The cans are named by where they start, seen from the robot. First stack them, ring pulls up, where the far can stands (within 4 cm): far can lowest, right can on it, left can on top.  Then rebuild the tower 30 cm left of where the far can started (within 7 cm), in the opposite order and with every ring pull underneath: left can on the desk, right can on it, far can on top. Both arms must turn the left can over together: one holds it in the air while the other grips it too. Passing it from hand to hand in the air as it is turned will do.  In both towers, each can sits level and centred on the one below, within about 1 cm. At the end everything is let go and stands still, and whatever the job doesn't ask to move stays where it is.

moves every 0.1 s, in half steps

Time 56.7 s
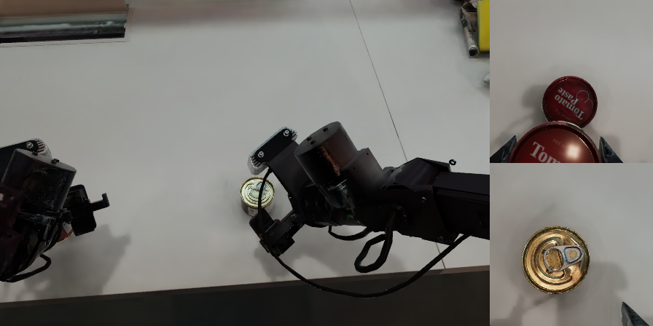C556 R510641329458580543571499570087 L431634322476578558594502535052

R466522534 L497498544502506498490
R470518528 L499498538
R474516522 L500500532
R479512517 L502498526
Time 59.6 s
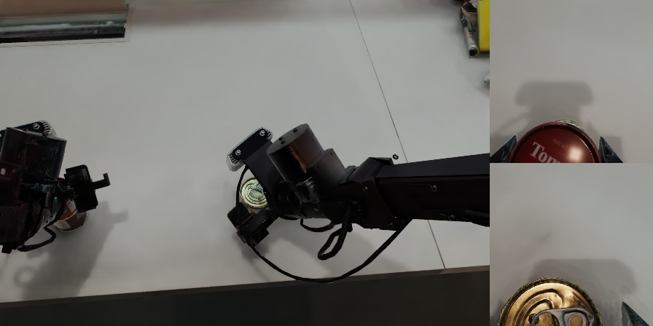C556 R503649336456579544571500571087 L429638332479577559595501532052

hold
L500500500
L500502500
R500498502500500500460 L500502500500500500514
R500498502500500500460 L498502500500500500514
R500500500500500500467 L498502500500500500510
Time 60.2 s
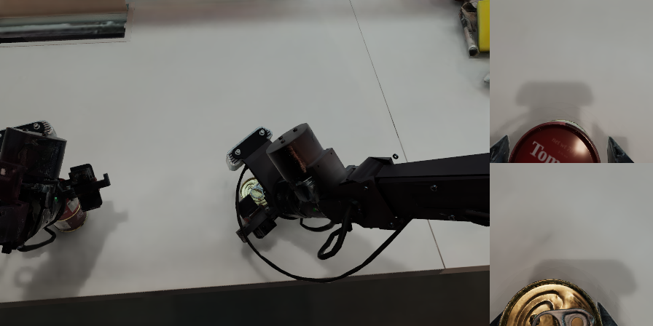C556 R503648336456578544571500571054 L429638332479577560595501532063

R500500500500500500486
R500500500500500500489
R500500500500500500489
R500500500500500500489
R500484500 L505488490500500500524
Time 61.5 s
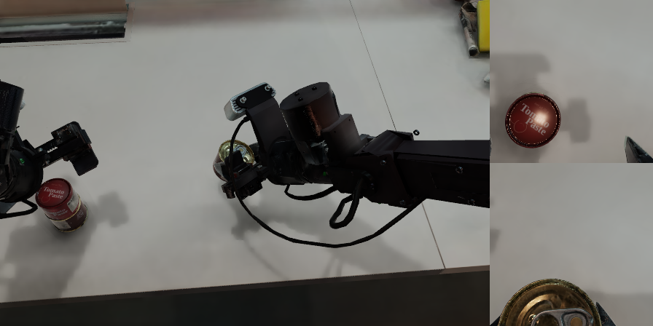C556 R493631341434562543568526569052 L434622329497585553589478541087

R452450523493502546490 L519472513485488459500
R452446525495504548490 L519470513485488459500
R452440527495504550490 L521472513485488459500
R452440527497504550490 L521470511485488459500
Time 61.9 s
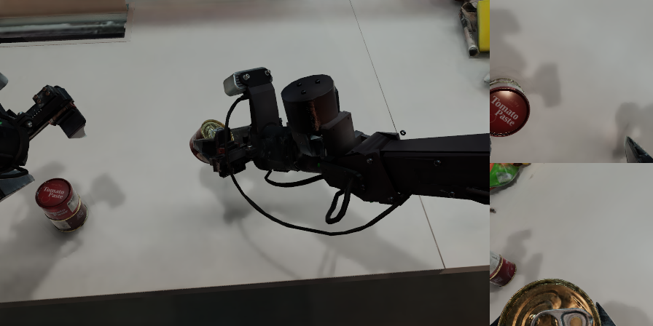C556 R485623346419541542559549565052 L438615333517587546575458552087

R454440527497502548490 L521470511485490457500
R454438527497502548490 L521470511485490457500
R454436525497502550490 L521470513485488457500
R456436525495504550490 L521468513485488457500
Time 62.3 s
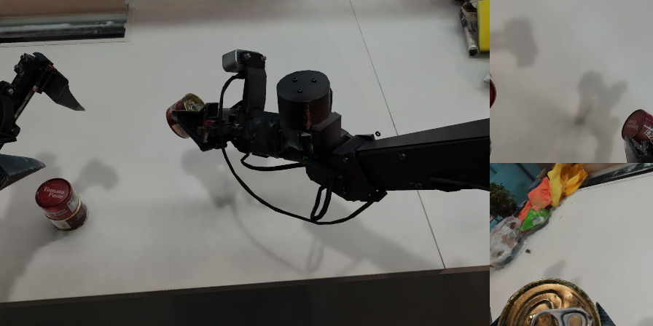C556 R477614352412519544545566561052 L441609337536584541558445561087

R456436523495502550490 L521466513487488457500
R456436521497502550490 L523466514487488457500
R460438523497504550490 L523464514485490457500
R462438524497504548490 L523464514485490457500
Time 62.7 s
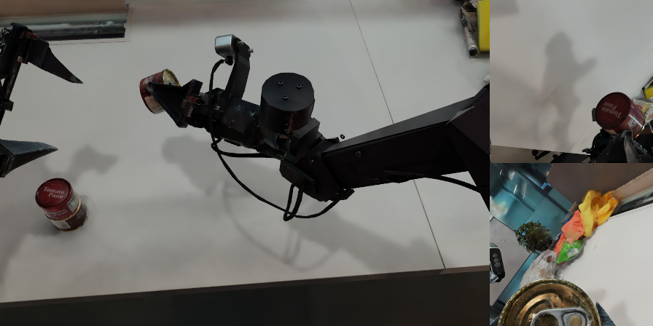C556 R468606356411495545525578557052 L443603340553575539538438568087

R466438524497504546490 L521464513485488455500
R477450516498504536490 L521464513485488455500
R485464511498504526490 L521462515485488455500
R494476506499502516490 L521462517487490457500
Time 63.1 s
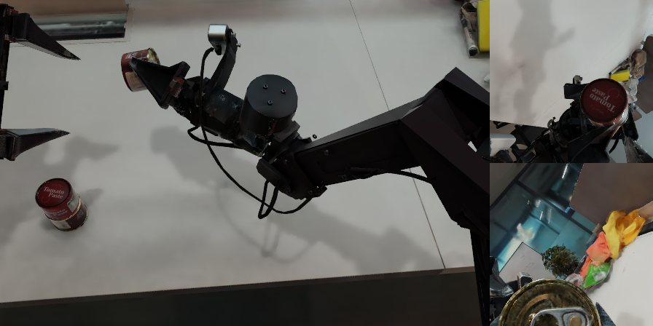C556 R464600359414480547511582556052 L446597344568562538515437576087

R500486504499502508490 L519462515489492461500
R502490502 L515470511492494469500
R502490502 L513474509492494473500
R502490502 L511478509493494478500
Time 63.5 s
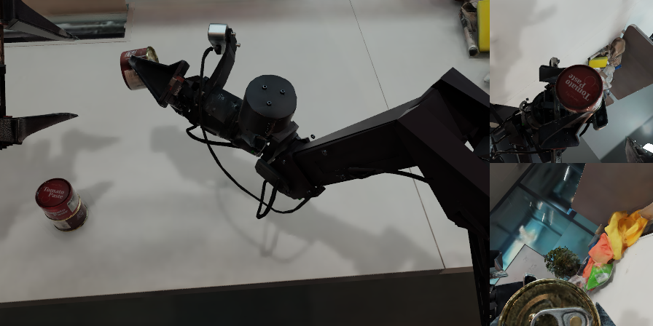C556 R463600359414479547510583555052 L448593346575553539502439579087

R500490502 L512482507493496478500
R502490502 L512482505493496478500
R500490502 L510486503495498484500
R500492502 L508484503495498484500
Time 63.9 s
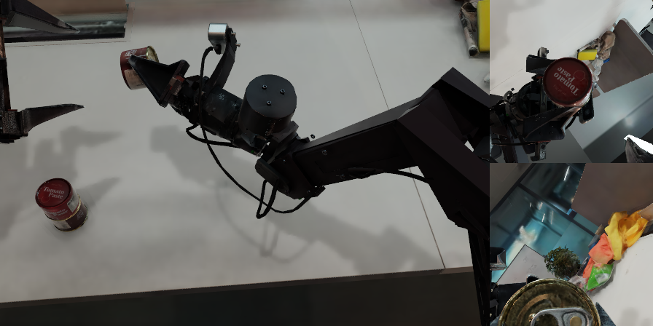C556 R463599359414479547510583555052 L449591348579546540493442581087

R502492502 L508484503495498484500
R502492502 L508486501495500486500
R500492500 L506490498497500492500
R502492502 L504494498
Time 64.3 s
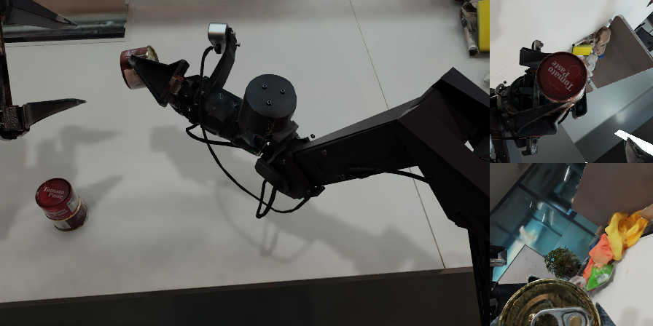C556 R463599359414479547510583555052 L450589348581543541488444582087

R502492502 L504494498
R500492500 L504496496
R502492502 L504496496
R502492502 L504496496
R500492500 L504494496
R502492502 L504494496
R502492502 L504496496
R500492500 L504496496
R500492500 L504494496
R502492502 L504496496
R502492502 L512504505
R502492500 L521512511
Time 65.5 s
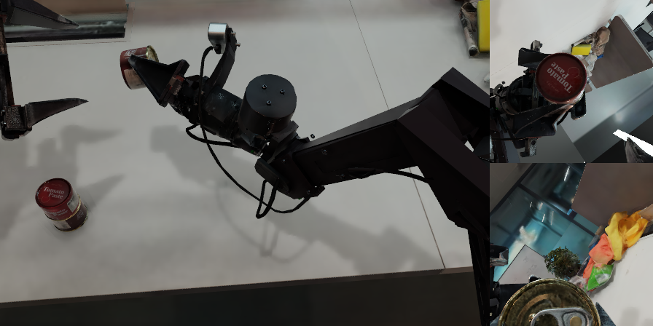C556 R463599359414479547510583555052 L451590349581542541488444582087

R502492502 L534528526
R500492500 L542542537
R502492502 L538540537
R502492502 L542532535
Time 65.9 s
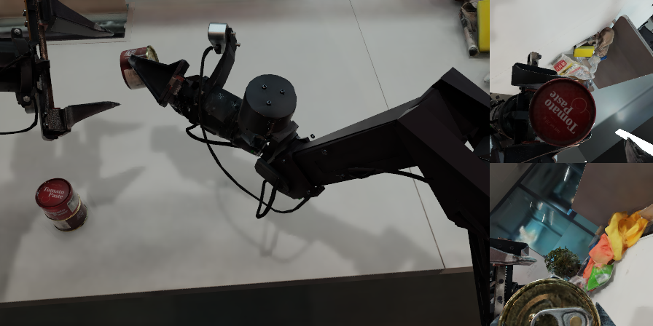C556 R463599359414479547510583555052 L458597354582542540489444582087

R502492502 L548530533
R502492500 L540522527
R502492502 L527514520
R500492500 L513506513
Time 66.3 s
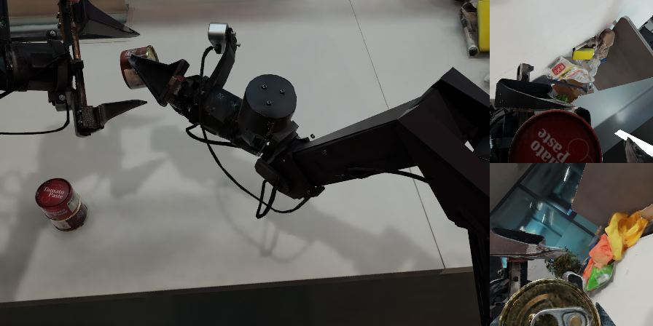C556 R463599359414479547510583555052 L465601358582542540488444582087

R500492500 L508504507
R500492500 L502502502500500500460
R500492500 L502502502500500500460
R500492500 L502502500500500500467
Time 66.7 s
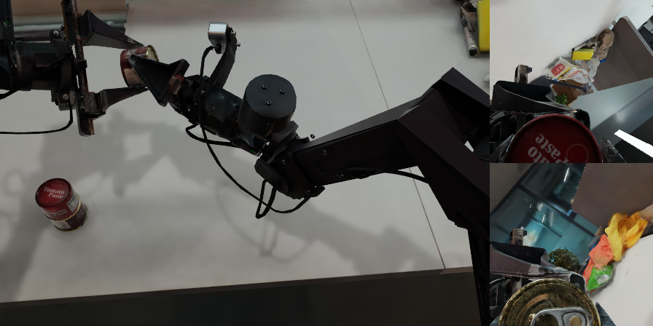C556 R464599359415479548510583555052 L466601359582541540488444582053

R500494500 L502502500500500500486
R500494500 L500502500500500500490
R500494500 L500502500500500500490
R500494498 L502502500500500500490
R500494498502500502514
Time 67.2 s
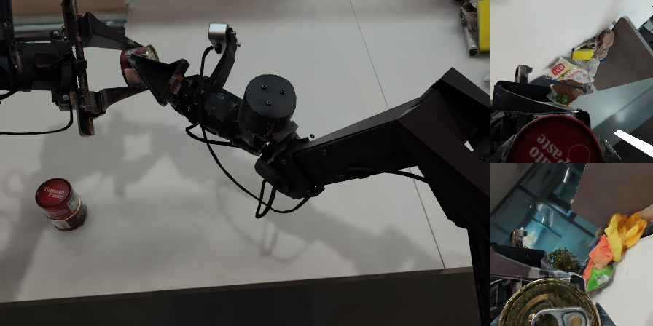C556 R464599359415479548510583555053 L466601359582541540488444582052

R500494500502500502513
R500496500502500502509
hold
hold
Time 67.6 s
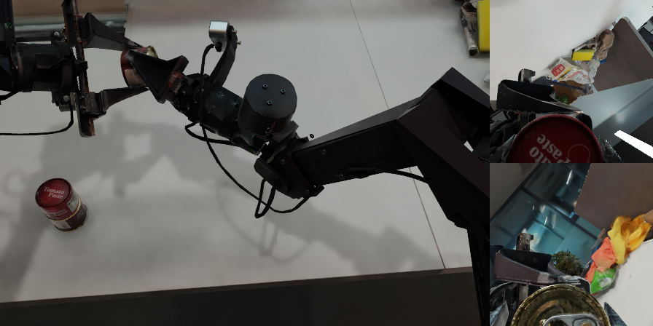C556 R464598359415477548509582556064 L466602359582542540488444582052

hold
R514502501500500500524 L484502499
R526500502500500498524 L466504498
R550500497499500492513 L459510485503506512490
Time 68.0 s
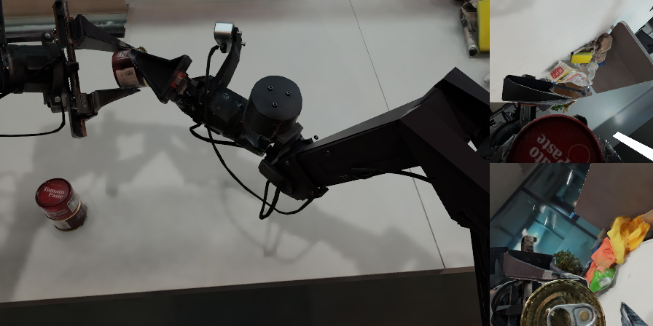C556 R467598359415477548509582556087 L462603359580543541488444582052

R571496495499500486500 L466514472507510522490
R559498494501498486500 L480510473509512523490
R555510488502498474500 L480510471510510529490
R560520478501498462500 L480510467514512535490
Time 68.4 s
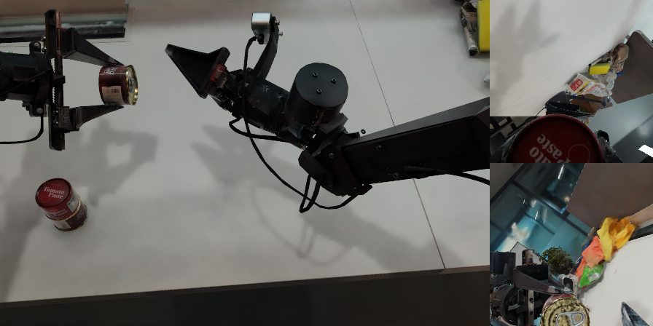C556 R479596358413485548518580557087 L457606354575554538502440580052

R541516481500498472500 L486506475510510527490
R541520485500498472500 L488508473510512529490
R550530479496498464500 L484512467512512535490
R547520483500498468500 L481514461513514541490
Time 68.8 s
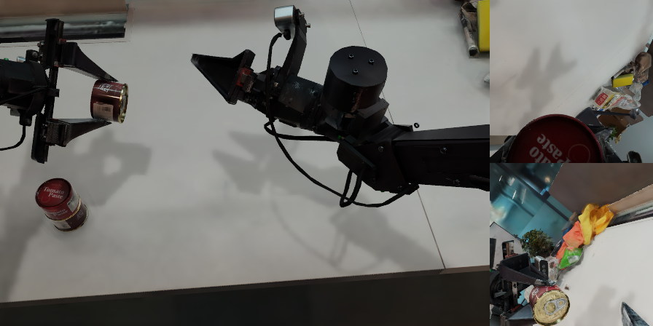C556 R487596355412498547529576558087 L455608349567564537518437576052

R535518488500498476500 L479518460513514543490
R515526491497498486500 L477522458513514543490
R505520492497498492500 L475520458513514543490
R502514494 L475518460513514543490
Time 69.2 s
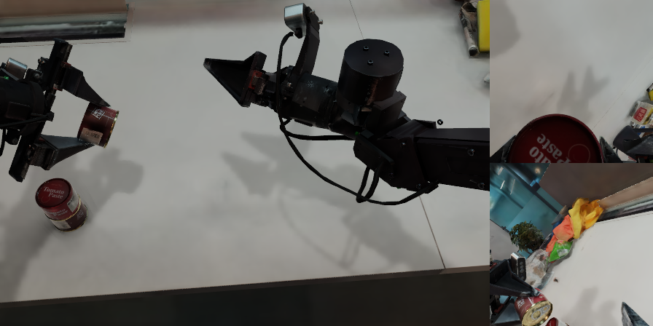C556 R491597354412505548536573558087 L451611342551577539540439568052

R502512496 L476520462511514545490
R502512496 L474520462511514545490
R502510496 L474520462513514545490
R500512496 L472520462513512545490
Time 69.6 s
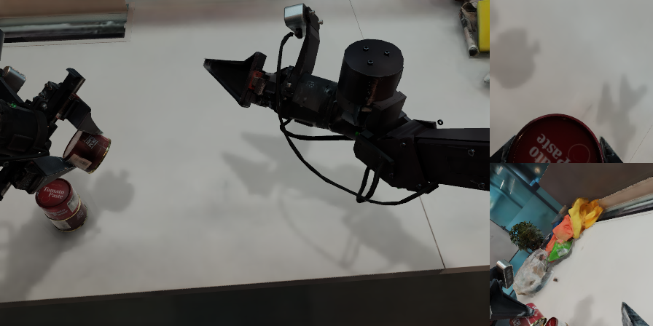C556 R491597354412505548536573558087 L447615335533585541562448559052

R500512496 L472520464513512545490
R502510496 L470518464513512545490
R502510496 L470516466513512545490
R502510496 L470516468513512545490
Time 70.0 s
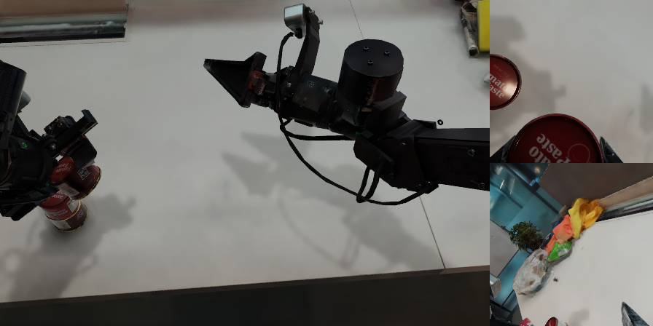C556 R491597354412505548536573558087 L444618327514588546579462549052

R502510496 L470516468513512545490
R500510496 L470514470513510545490
R500510496 L472510474513508541490
R500506498 L475506482510506533490
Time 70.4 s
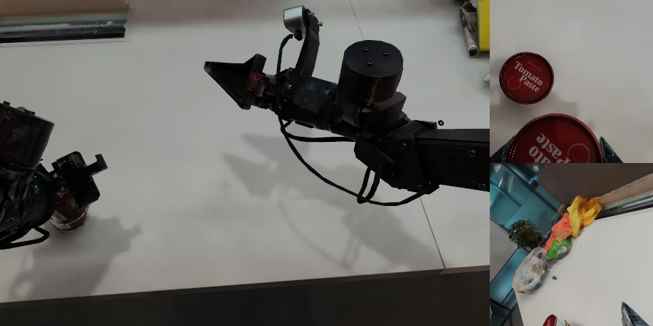C556 R491598354412506547536573558087 L440622320495585553591482538052

R500504498 L477504486508504527490
L479506487508502525490
L479506487507502522490
L479502491507502520490
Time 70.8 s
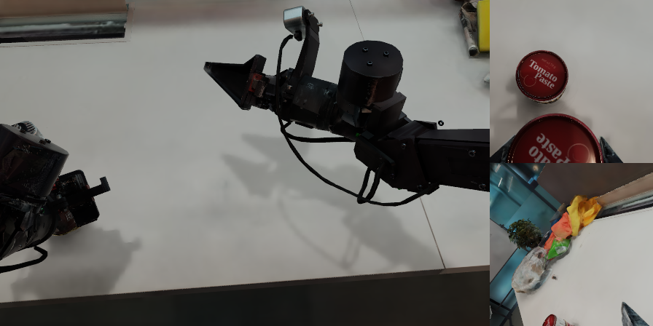C556 R491598354412507547537573558087 L438623317487582557593491534052

L480500493507500518490
L483502491507500520490
L483504489505502520490
L482502493503500516490
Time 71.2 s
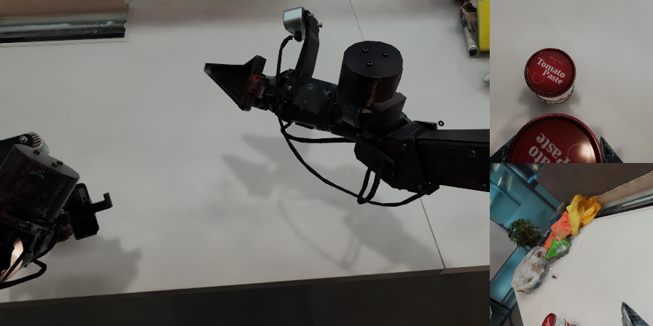C556 R491598353412507547537573558087 L437624315483579559595498531052

L484498497503498510490
L486496501503496508490
L488496501501496508490
L488496501502496506490
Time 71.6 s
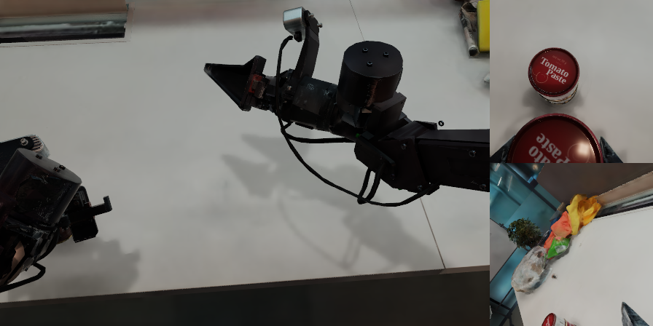C556 R491598353412507547537573558087 L437625315481578559595499531052

L488496501502496506490
L490494501504498506490
L490494501504498506490
L488496503502496506490
L488496503502496506490
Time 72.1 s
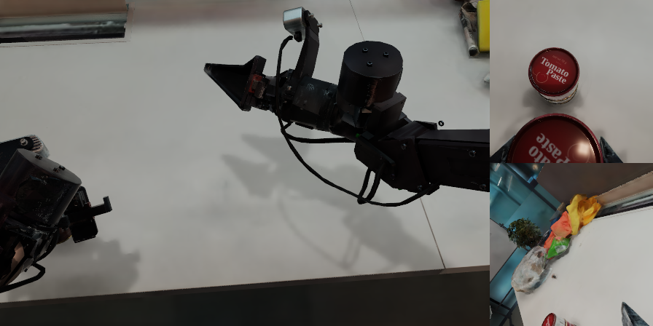C556 R491598353412507547537573558087 L436624315481578559595499531052

L488496501502496506490
L490496501502498506490
L490496501502498506490
L490494501502498506490
L485496515504496504490
L480496527504496504490
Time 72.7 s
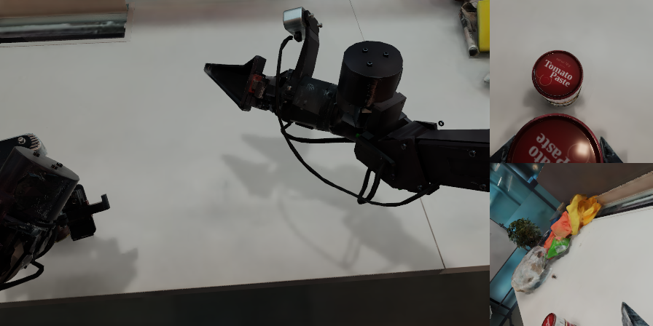C556 R491598353412507547537573558087 L436624315480578559595500532052

L479498547
L478502553
L483498545
L485496541
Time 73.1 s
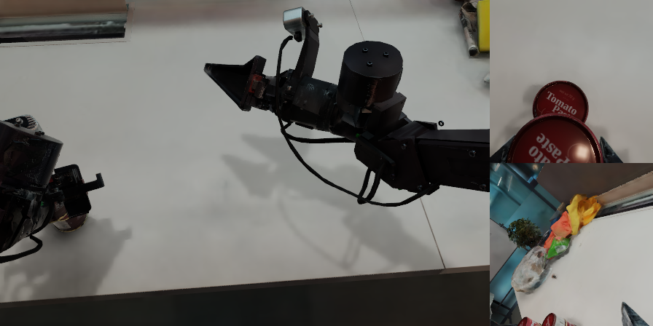C556 R491598353412507547537573558087 L432626324479578559594500533052

L485496537
L488496533
L490494525
L491500517
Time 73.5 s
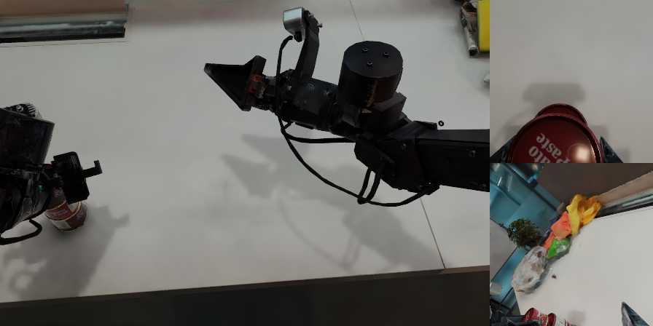C556 R491598353412507547537573558087 L430626328480578559595500533052

L493504514
L493508512
L493510510
L494510506
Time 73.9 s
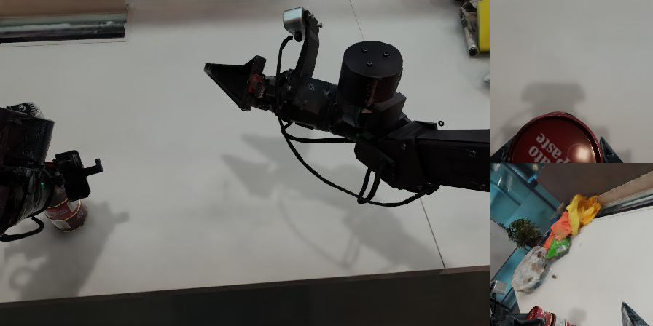C556 R491598353412507547537573558087 L430628330480578560595500532052

L494510504
L494506504
L494500504
L494496504
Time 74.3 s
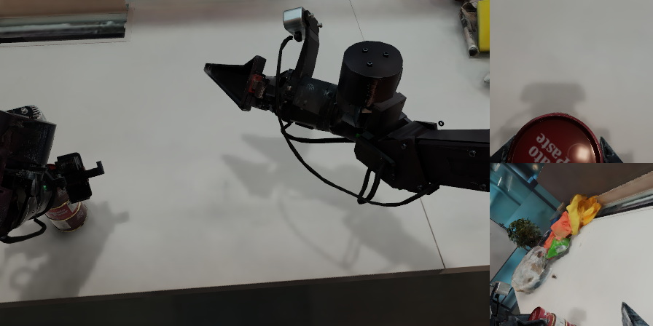C556 R491598353412507547537573558087 L430629330480578560595500532052

L494498502
L494498502
L494498502
L496498502
L496496502
L494498502
L494498502
L496498502
L496498502
L496498502
L496498502
L496498502
L496498502
L496498502
L496498502
hold
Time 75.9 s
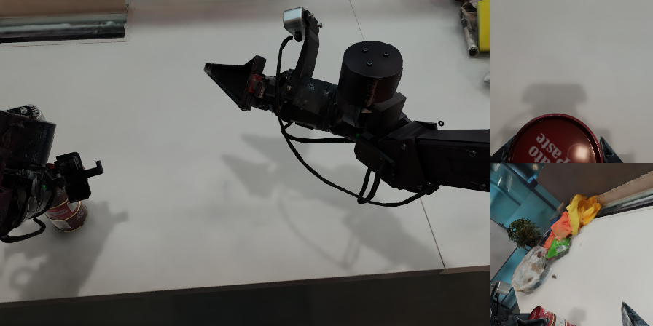C556 R491598353412507547537573558087 L429629330479577560595500533052

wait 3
L498502500
L498502500500500502514
L498502500500500502514
L498502498498500500510
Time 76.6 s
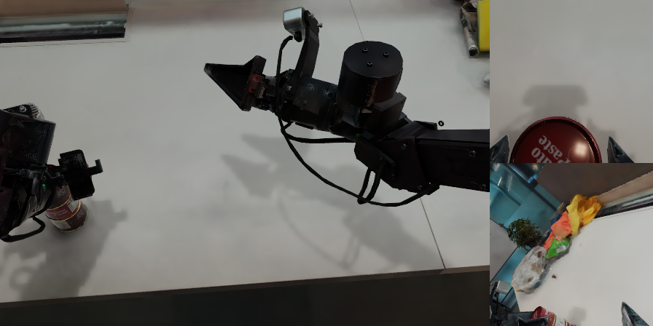C556 R491598353412507547537573558087 L429629331478576561594501533064

L500504498
L502504496
L504504496
L504504496
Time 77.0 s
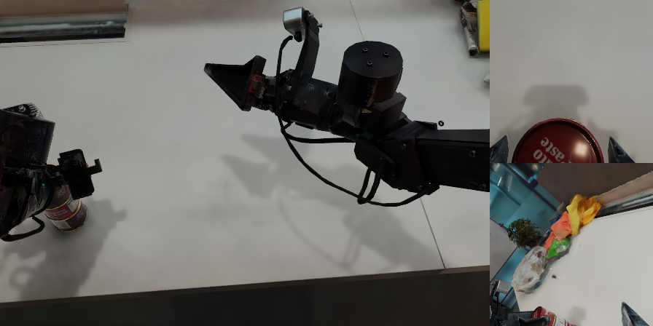C556 R491598353412507547537573558087 L429629331478577560594501533064

L507494486498502500524
L509482479498502500524
L513456459498500500513
L516438443
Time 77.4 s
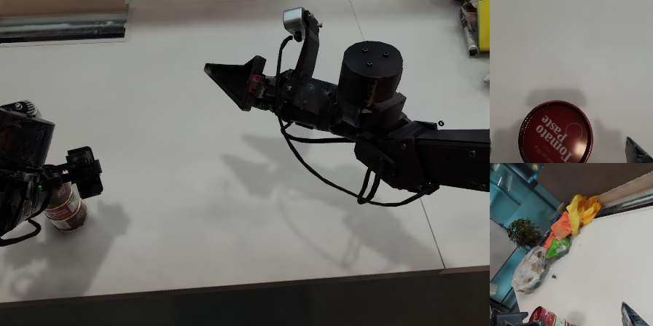C556 R491598353412507547537573558087 L431622327479576562595501532087

L517432431
L515434429494498500500
L508454442492496501500
L501472458494496502500
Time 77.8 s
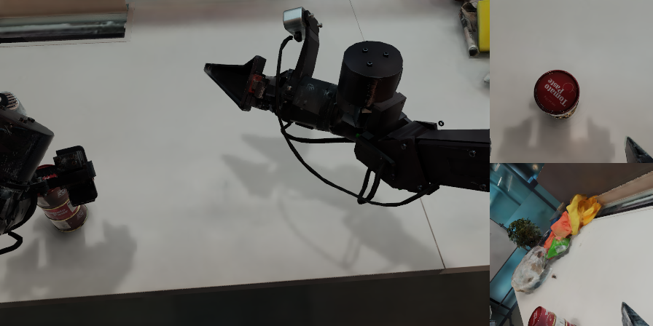C556 R491598353412507547537573558087 L435610317480576562595500531087

L496494474494496502500
L495500486
L497504492
L498504494
